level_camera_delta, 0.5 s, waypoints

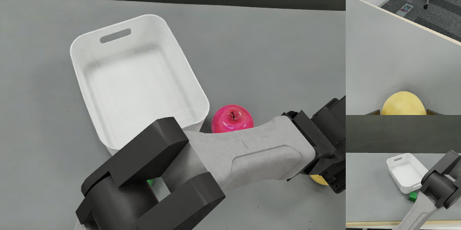R 282 674 294, 59 73 34, 49 0 -87, 74. Camera 717, 0 86 50, 100 0 0

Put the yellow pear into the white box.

R499501499500500501488
